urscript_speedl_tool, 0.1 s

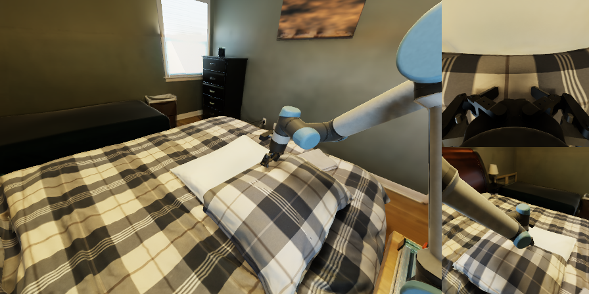R 270 487 663, -7 99 8, 74 0 67, 85. Camera 644, 2 51 86, 100 -5 0

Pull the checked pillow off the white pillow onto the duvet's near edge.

speedl(in_tool([-0.056, -0.015, 0.011, 0.00, 0.00, 0.00]), a=5)
rq_move(0)
